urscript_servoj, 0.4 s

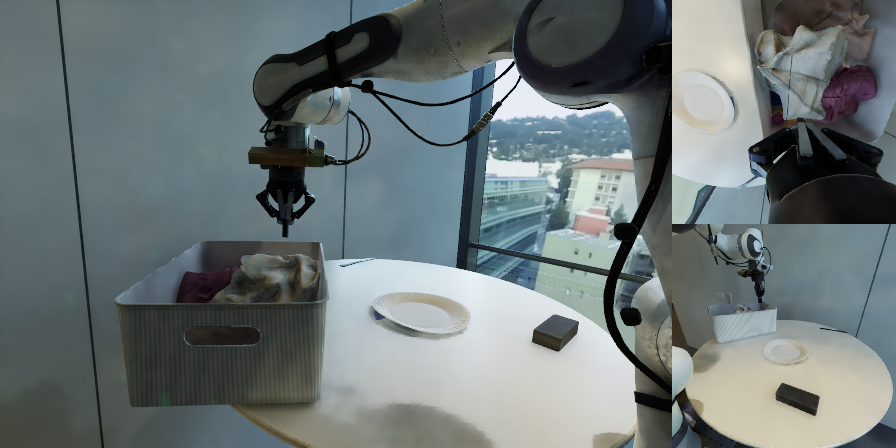R joints 22 12 -15 -90 0 106 47, 639 88 201, 6 -1 -100, 64 76 3, 0. Camera 35 477 339, 74 -65 -16, -66 -75 3
servoj([0.3791, 0.2111, -0.2537, -1.5703, 0.0053, 1.8435, 0.8216])
rq_move(255)

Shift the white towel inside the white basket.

servoj([0.3089, 0.3867, -0.2615, -1.3197, 0.0482, 1.7467, 0.7449])
